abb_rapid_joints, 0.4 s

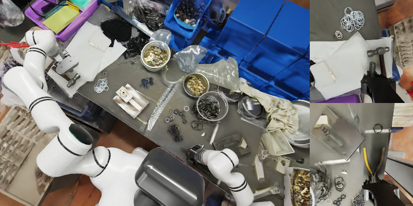R joints 31 108 -124 -114 -135 -101 332, 197 -87 19, -2 18 -98, -100 -7 0, 23. L joints -15 -61 102 32 105 65 -32, 226 686 42, 7 24 -97, -96 29 1, 23. Camera 102 46 933, 22 15 -96, 55 -83 0
T_ROB_R: MoveAbsJ [30.7,108.1,-123.9,-113.6,-134.9,-101.4,332.0], vmax, fine, tool0;
T_ROB_R: g_MoveTo 23.1;
T_ROB_L: MoveAbsJ [-14.8,-61.0,101.8,31.9,105.0,64.9,-32.5], vmax, fine, tool0;
T_ROB_L: g_MoveTo 22.9;

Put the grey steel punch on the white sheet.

T_ROB_R: MoveAbsJ [31.1,108.3,-123.9,-113.4,-135.0,-101.8,332.4], vmax, fine, tool0;
T_ROB_R: g_MoveTo 24.7;
T_ROB_L: MoveAbsJ [-14.7,-60.9,101.5,32.3,105.0,64.8,-32.6], vmax, fine, tool0;
T_ROB_L: g_MoveTo 7.0;
